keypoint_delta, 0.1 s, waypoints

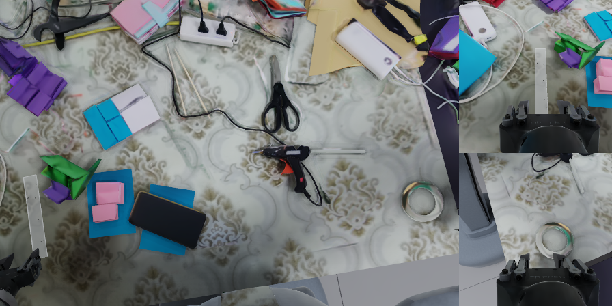R 491 1067 76, -49 87 9, 18 0 98, 41. L -426 1055 5, -10 87 49, 98 0 21, 51. Camera 1149, 0 98 20, 100 0 0

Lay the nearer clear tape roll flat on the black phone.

R470536504498500498501499507 L500500500505500501496500500
